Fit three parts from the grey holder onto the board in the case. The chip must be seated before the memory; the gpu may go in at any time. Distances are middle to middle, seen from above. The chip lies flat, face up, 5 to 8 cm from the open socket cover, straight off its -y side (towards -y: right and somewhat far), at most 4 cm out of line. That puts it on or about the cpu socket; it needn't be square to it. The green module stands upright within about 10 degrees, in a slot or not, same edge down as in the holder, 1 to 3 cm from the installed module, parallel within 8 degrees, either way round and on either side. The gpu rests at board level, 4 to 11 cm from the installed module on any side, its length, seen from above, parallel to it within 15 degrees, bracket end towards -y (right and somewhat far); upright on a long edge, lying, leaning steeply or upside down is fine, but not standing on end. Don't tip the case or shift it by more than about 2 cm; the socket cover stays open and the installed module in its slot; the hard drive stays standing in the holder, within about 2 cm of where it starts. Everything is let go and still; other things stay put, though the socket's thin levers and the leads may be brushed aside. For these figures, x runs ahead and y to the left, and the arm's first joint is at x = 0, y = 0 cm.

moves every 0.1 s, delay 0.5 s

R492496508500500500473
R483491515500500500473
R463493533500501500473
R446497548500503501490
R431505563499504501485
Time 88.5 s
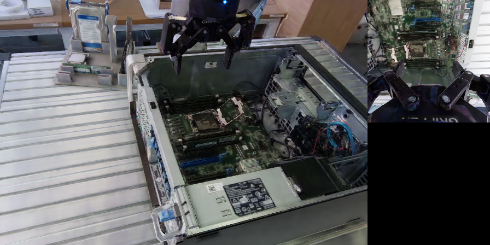C546 R517574353503599510597495525088

R420512572499506501500
R415517578499507502500
R412519582498508502500
R410521583498508502500
R410521584498508502500
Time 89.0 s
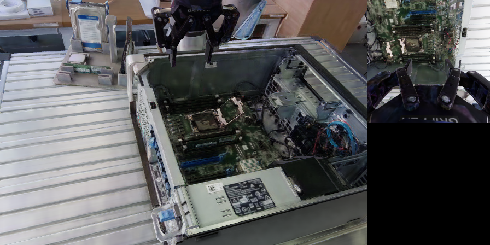C546 R509573359503600509597495524061

R410522584498508502500
R410522585499509502500
R412523583499509502500
R414523581499508502500
R422529574499507502500
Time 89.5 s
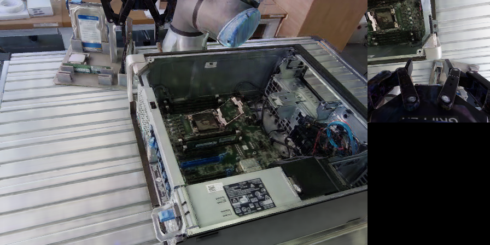C546 R480578384502600507599497516061

R429534568499506501500
R439546559499504501500
R447555551
R460564539
R470569530
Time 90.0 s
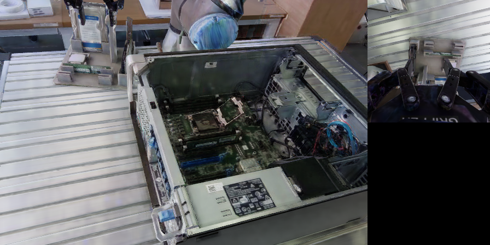C546 R453584407500600506600499508061

R481566520
R488561513
R494551507
R497542504
R499529502
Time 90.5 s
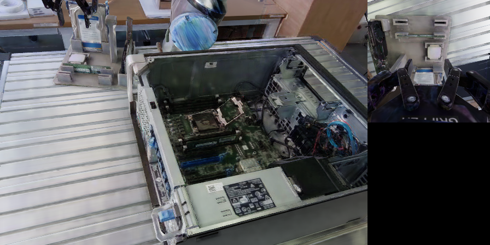C546 R436600423500600505600500504061

R500519501
R500510500
R500505500
R500503500
hold
